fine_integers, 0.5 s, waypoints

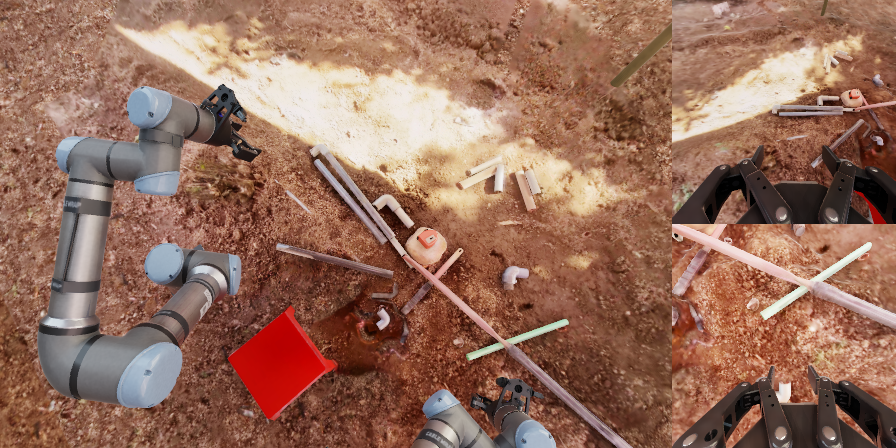R 525 -453 132, 13 8 -99, 57 -82 1, 54. L 375 446 457, 49 0 -87, 1 -100 1, 88. Camera 260 -91 1320, 18 25 -95, 81 -58 0
52474,-45300,13235,-29541,-9238,-2364,5437,37506,44580,45692,30365,251,7958,8758

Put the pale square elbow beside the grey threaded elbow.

44448,-49830,7378,-29682,-8373,-2572,5841,37507,44581,45695,30365,251,7959,8760
